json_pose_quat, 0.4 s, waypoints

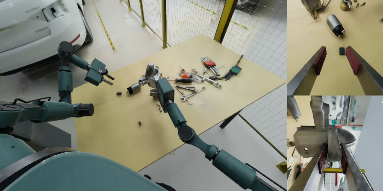R 608 226 203, 70 71 -1, 0 1 100, 19. L 584 528 110, 24 -55 -80, -91 -41 0, 35. Base. Head 29 56. Camera 249 29 650, 46 38 -80, 45 -88 -16
{"right": {"position": [0.608, 0.226, 0.203], "rotation": [0.267, 0.268, 0.658, 0.651], "gripper": 0.019}, "left": {"position": [0.584, 0.528, 0.110], "rotation": [0.175, 0.795, -0.516, 0.267], "gripper": 0.035}, "base": [0.000, 0.000, 0.000], "head": [0.498, 0.972]}

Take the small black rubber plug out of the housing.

{"right": {"position": [0.585, 0.242, 0.238], "rotation": [0.266, 0.269, 0.657, 0.652], "gripper": 0.000}, "left": {"rotation": [0.174, 0.795, -0.516, 0.268], "gripper": 0.034}, "head": [0.497, 0.970]}
